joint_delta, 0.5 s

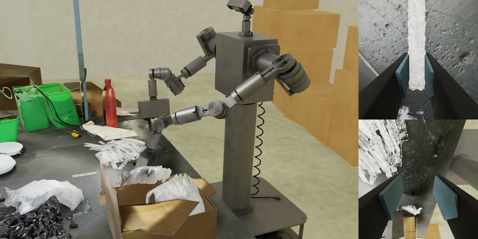R joints 151 -96 27 70 56 -96 -25, 416 -130 139, 0 17 -99, -100 2 0, 45. L joints -136 -112 140 -21 -22 49 -6, 568 121 17, 28 -19 -94, -59 -81 -1, 18. Camera 949 1674 876, -32 -88 -34, -94 34 0

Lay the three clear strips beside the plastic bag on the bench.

R500500501500499499499501 L513517501432514546482516
